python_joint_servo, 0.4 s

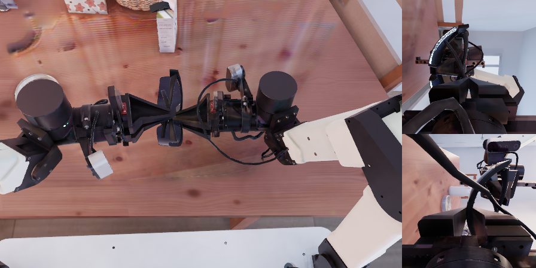R joints 24 101 32 62 -65 81, 263 -15 163, 2 100 -9, 1 9 100, 8. L joints -32 86 31 52 51 94, 248 -2 218, 12 -99 -1, 1 -1 100, 0. Camera -2 -2 725, 38 -10 -92, -5 -100 8
right.servo_j([0.414, 1.763, 0.561, 1.074, -1.133, 1.416])
right.gripper.move(0.008)
left.servo_j([-0.558, 1.509, 0.546, 0.904, 0.886, 1.648])
left.gripper.move(0.000)

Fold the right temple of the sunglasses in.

right.servo_j([0.414, 1.762, 0.562, 1.073, -1.133, 1.414])
right.gripper.move(0.000)
left.servo_j([-0.556, 1.560, 0.544, 0.974, 0.890, 1.652])
